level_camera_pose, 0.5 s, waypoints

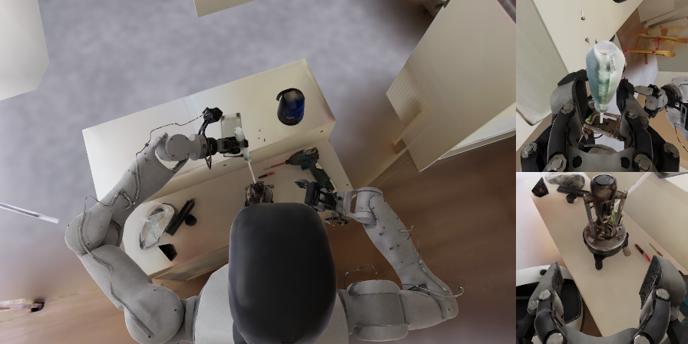R 108 1078 275, -92 34 21, 22 0 98, 94. L -63 1025 442, 78 55 29, 61 -76 -22, 30. Camera 1243, -1 95 32, 100 1 0
R527770319408534521522500598094 L484756361578555529561424478030

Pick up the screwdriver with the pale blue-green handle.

R527770319408534522523500597093 L485757360579555529561424478000
